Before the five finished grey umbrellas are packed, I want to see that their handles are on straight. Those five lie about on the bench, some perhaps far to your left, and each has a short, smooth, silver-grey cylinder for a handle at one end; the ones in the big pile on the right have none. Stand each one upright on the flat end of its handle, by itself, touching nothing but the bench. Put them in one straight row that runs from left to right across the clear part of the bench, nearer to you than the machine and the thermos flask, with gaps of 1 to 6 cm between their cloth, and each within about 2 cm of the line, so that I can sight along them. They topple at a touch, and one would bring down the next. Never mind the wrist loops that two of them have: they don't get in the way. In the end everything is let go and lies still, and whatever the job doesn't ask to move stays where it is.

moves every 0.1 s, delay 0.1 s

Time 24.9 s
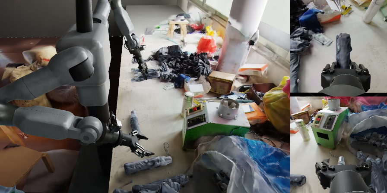C536 R507678390576560524529502404090e360606371 L506690563541587473468486406046e440545600

L509493476496501493490
L509493476496501493490
L512491470494502491490
L514490464493502490490e488524511
L509494477495501493490e491518508
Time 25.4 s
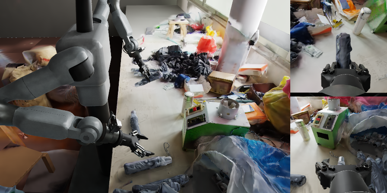C536 R507678390576560524529502404090e360606371 L511686549552577464463482409045e437552603

L510493476495501492490
L513492472494501490490
L513491465493501490490
L514490465493501489490
L515489464493502487490
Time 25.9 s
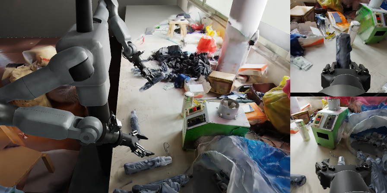C536 R507678390576560524529502404090e360606371 L517682535563564456458480411045e432566608

L512492469493502489490
L513492471493501488490
L516491470494500486490
L512493475495500489490
L513494475496500488490
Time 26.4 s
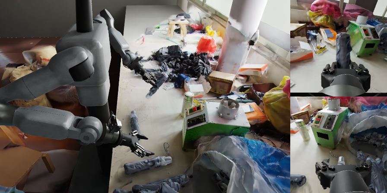C536 R507678390576560524529502404090e360606371 L523679519574543448451480415045e421593610

L516495473497500485490
L510497478496500489490
L509500484497500490490
L510500484498500488490
L508502484498500489490
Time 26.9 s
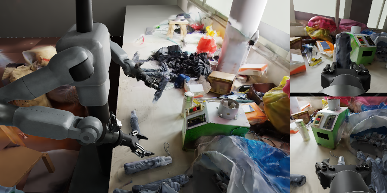C536 R507678390576560524529502404090e360606371 L529678508581523446447487416045e412618603

L506501490499500493490
L505501493499500494490
L504500492499500492490
L503502492499500493490e494521486
L503502494500500495490e495517488
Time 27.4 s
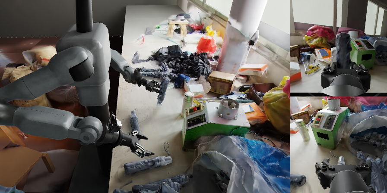C536 R507678390576560524529502404090e360606371 L531679502583510445445494416045e410630597

L504500496500500495490
L504500496499500495490
L503500495499500494490
L502501495500500494490
L502501497
